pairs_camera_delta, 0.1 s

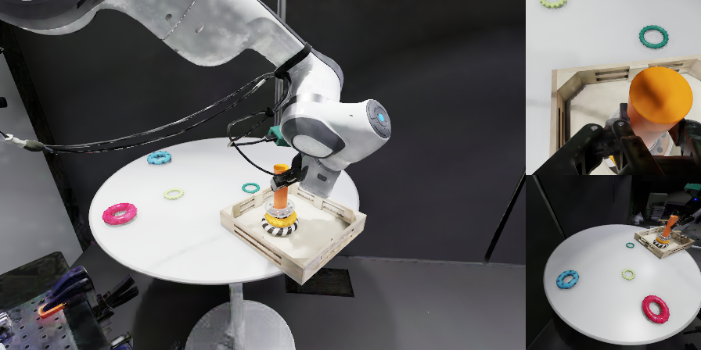R 47 26 756, -42 34 84, 81 -28 52, 39. Camera 529, 1 -88 -48

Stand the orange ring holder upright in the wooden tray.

position x=-1 y=-1 z=-2 rotation rx=-0.1 ry=+0.1 rz=+0.0 grip=+40
